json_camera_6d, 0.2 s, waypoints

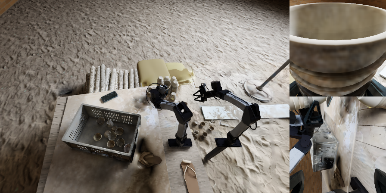R 436 5 1276, -93 20 30, 36 45 82, 89. L 178 -76 1333, 57 -61 56, 80 58 -17, 68. Camera 1255, 2 -59 -81
{"right": {"position": [0.436, 0.005, 1.276], "rotation": [-0.025, -0.869, 0.495, 0.357, 0.455, 0.816], "gripper": 0.089}, "left": {"position": [0.178, -0.076, 1.333], "rotation": [0.216, -0.540, -0.813, 0.796, 0.580, -0.173], "gripper": 0.068}}

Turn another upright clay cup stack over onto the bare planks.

{"right": {"position": [0.444, 0.002, 1.236], "rotation": [-0.036, -0.808, 0.588, 0.312, 0.550, 0.775], "gripper": 0.090}, "left": {"position": [0.220, -0.084, 1.290], "rotation": [0.286, -0.391, -0.875, 0.712, 0.698, -0.079], "gripper": 0.065}}
